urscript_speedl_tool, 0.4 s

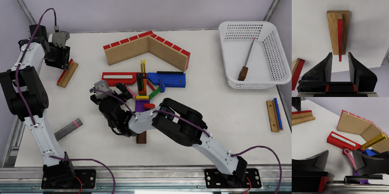R -164 870 539, -20 11 97, 90 -36 23, 88. L -403 861 665, 15 86 49, -95 -1 31, 38. Camera 929, -3 87 50, 100 3 0

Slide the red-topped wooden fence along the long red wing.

speedl(in_tool([0.000, 0.000, 0.000, 0.00, 0.00, 0.00]), a=5) # right
rq_move(2) # right
speedl(in_tool([0.018, -0.003, 0.025, 0.00, 0.00, 0.00]), a=5) # left
rq_move(146) # left
